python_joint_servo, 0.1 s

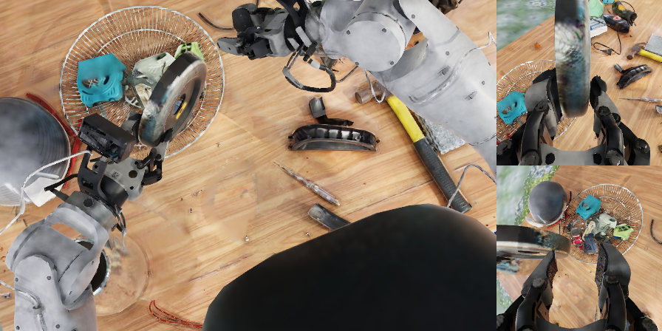R joints -43 -51 56 -96 -17 2 55, 542 -96 340, 52 67 -53, 58 -73 -36, 46. L joints 81 -71 -78 -109 60 -35 -32, 456 63 306, 58 -77 -26, -80 -60 0, 28. Camera 180 26 1110, 21 -9 -97, -39 -92 0
right.servo_j([-0.753, -0.895, 0.970, -1.684, -0.289, 0.031, 0.952])
right.gripper.move(0.046)
left.servo_j([1.408, -1.246, -1.358, -1.906, 1.052, -0.603, -0.559])
left.gripper.move(0.028)

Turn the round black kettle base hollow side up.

right.servo_j([-0.753, -0.892, 0.971, -1.682, -0.286, 0.030, 0.955])
left.servo_j([1.381, -1.144, -1.283, -1.906, 1.528, -0.687, -0.196])
left.gripper.move(0.000)
